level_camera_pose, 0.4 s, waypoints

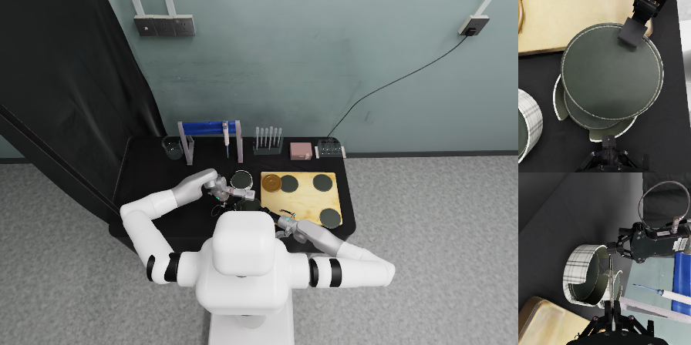R 25 1240 489, -75 40 52, -33 -91 23, 4. L -98 1286 523, 28 96 -2, -8 1 -100, 0. Camera 1329, 2 87 49, 100 -2 0
R506810372425540552467409523004 L476821381528596498492501400000

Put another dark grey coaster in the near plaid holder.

R505810373425541552466409524000
